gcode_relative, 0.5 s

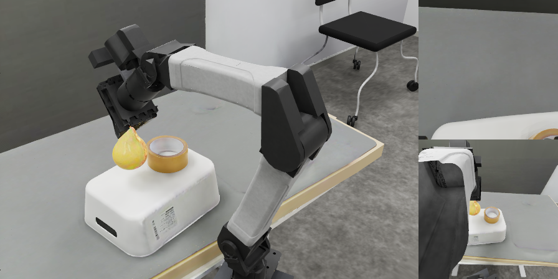R 89 317 217, 28 67 -69, 93 -38 0, 32. Camera -570 -198 743, 75 37 -55, 44 -90 0

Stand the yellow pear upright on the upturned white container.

G91 G1 X-5.8 Y-12.9 Z-43.5 A-1.8 B-0.1 C0.2 S27.3
